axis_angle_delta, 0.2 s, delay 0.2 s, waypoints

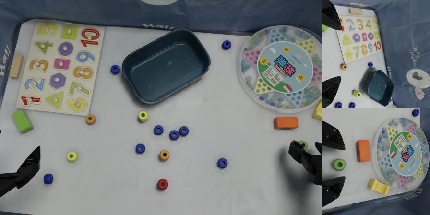R 340 -368 61, 57 1 -82, 1 -100 0, 56. L 267 333 222, 78 -22 -59, -28 -96 -2, 92. Camera 193 16 878, 25 2 -97, 10 -100 0

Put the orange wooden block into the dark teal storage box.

right position: 3.1 1.1 1.8; rotation: -0.03 0.76 -0.65 0.9; gripper: 7.8
